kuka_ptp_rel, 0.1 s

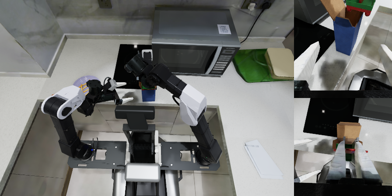R joints 55 124 -135 66 -35 39, 332 -11 297, 75 6 -66, 8 -100 0, 20. L joints -21 109 -21 -69 -43 10, 302 107 159, 42 -86 -28, -90 -43 0, 101. Camera -147 -36 888, 49 3 -87, 4 -100 -2

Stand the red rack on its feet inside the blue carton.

R: PTP_REL {A1 -0.48, A2 0.51, A3 -0.29, A4 -0.42, A5 0.27, A6 -0.49}
R: GRIP(8.7)
L: GRIP(100.8)
